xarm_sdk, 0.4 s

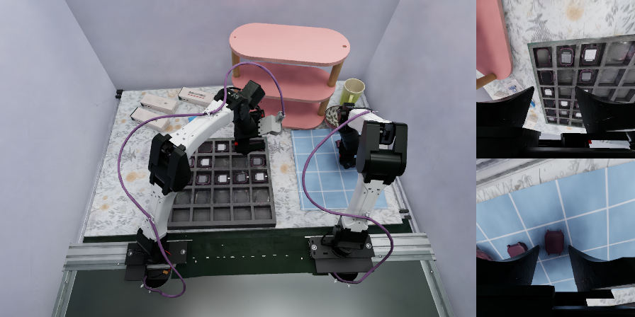R 326 -402 26, -13 -47 -87, -96 26 0, 64. L 353 -10 138, 9 -34 -93, -99 6 -12, 90. Camera -197 9 938, 51 1 -86, -2 -100 -3
right.set_servo_cartesian([326.2, -401.6, 25.6, 179.7, -29.2, -105.1])
right.set_gripper_position(594)
left.set_servo_cartesian([353.0, -9.8, 137.8, -172.7, -19.5, -95.7])
left.set_gripper_position(841)

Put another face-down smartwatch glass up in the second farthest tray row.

right.set_servo_cartesian([326.2, -401.6, 25.6, 179.7, -29.2, -105.2])
right.set_gripper_position(267)
left.set_gripper_position(847)
